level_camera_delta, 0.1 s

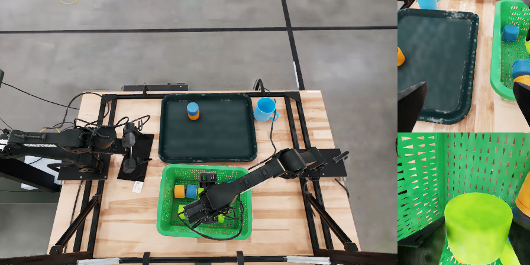R 11 944 165, -19 94 29, 3 30 -95, 51. L -201 839 317, 83 54 11, 13 0 -99, 80. Camera 1036, -1 91 42, 100 1 0

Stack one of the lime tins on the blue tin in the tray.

R502486496493519507487 L500500500500500500500
